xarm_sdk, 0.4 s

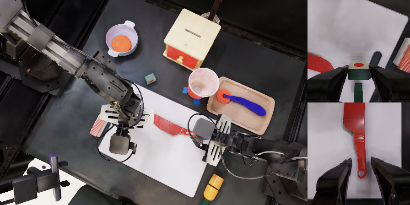R -13 -124 33, -1 54 -84, 100 4 1, 32. L -70 91 67, -16 -6 -99, -33 95 -1, 35. Camera -118 -12 717, 21 10 -97, 42 -91 0
right.set_servo_cartesian([-13.4, -124.2, 33.1, 179.4, -32.5, 92.5])
right.set_gripper_position(518)
left.set_servo_cartesian([-69.5, 90.6, 66.7, -179.7, -9.9, -161.0])
left.set_gripper_position(568)

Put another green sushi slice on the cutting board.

right.set_servo_cartesian([-13.2, -148.9, 93.6, 179.2, -32.1, 92.7])
right.set_gripper_position(848)
left.set_servo_cartesian([-84.7, 85.7, 37.4, -179.6, -9.9, -163.0])
left.set_gripper_position(401)
